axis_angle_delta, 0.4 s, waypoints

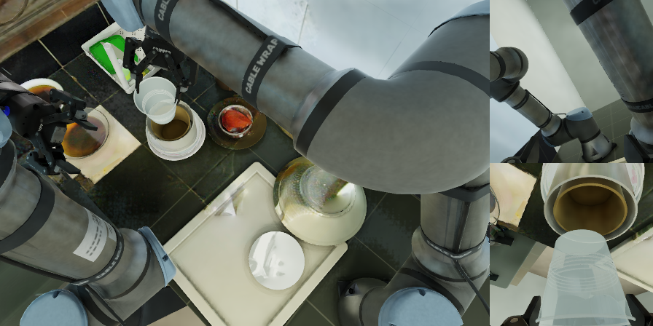R 430 171 249, -65 25 -72, -22 -97 -14, 80. L 276 262 315, -53 -84 11, -77 43 -48, 79. Camera 74 -5 759, 38 -1 -93, 0 -100 1

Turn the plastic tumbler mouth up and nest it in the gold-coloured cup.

right position: 0.9 0.0 -2.9; rotation: -0.72 0.64 -0.28 7.4; gripper: 4.0
left position: 0.0 0.0 0.0; rotation: -0.84 0.51 -0.16 0.1
